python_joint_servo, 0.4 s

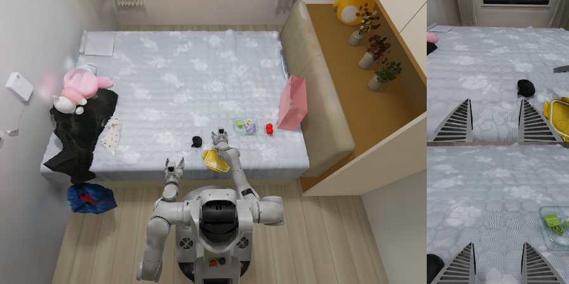R joints -41 5 -20 -104 26 -63 -39, 638 -40 102, 74 3 -67, 3 -100 0, 82. L joints 102 14 -5 -163 -26 50 23, 393 245 197, 85 4 -52, 5 -100 0, 86. Camera -153 39 1501, 46 -2 -89, -2 -100 2
right.servo_j([-0.709, 0.088, -0.353, -1.823, 0.460, -1.092, -0.685])
right.gripper.move(0.082)
left.servo_j([1.783, 0.249, -0.094, -2.852, -0.460, 0.874, 0.401])
left.gripper.move(0.086)

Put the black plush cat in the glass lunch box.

right.servo_j([-0.693, 0.035, -0.449, -1.831, 0.473, -1.116, -0.595])
right.gripper.move(0.084)
left.servo_j([2.027, 0.290, -0.231, -2.876, -0.473, 0.651, 0.277])
left.gripper.move(0.087)
